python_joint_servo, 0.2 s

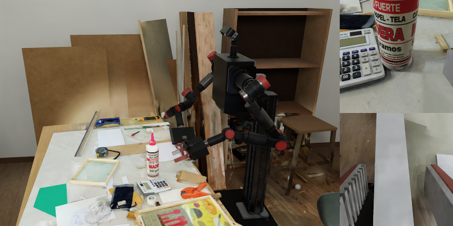R joints 143 -110 -144 -42 68 62 -63, 301 198 14, -10 71 -70, 97 21 7, 38. L joints -50 -89 105 -141 28 35 -19, 392 412 114, 93 2 -37, 2 -100 -2, 70. Camera 570 1776 849, -10 -93 -34, -99 11 0
right.servo_j([2.496, -1.926, -2.512, -0.742, 1.193, 1.090, -1.099])
right.gripper.move(0.038)
left.servo_j([-0.872, -1.560, 1.832, -2.458, 0.492, 0.612, -0.327])
left.gripper.move(0.070)

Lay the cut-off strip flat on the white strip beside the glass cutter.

right.servo_j([2.496, -1.926, -2.512, -0.743, 1.193, 1.090, -1.098])
right.gripper.move(0.033)
